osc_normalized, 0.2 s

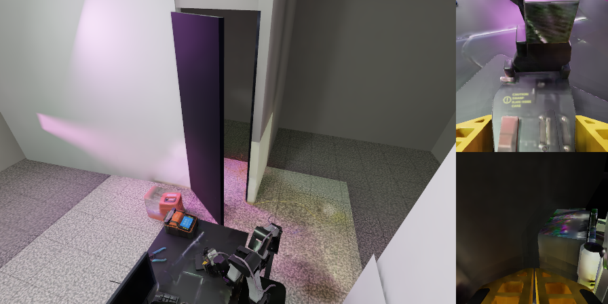R 182 -96 18, 81 -20 -55, 54 -12 83, 0. L 349 66 164, 75 -47 -46, -53 -85 0, 55. Camera -4 747 1519, 26 -77 -58, -95 -32 0

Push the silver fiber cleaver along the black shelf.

[0.005, -0.004, -0.002, 0.001, -0.007, -0.007, 1.00, 0.000, 0.000, 0.000, 0.000, 0.000, 0.000, 0.70]
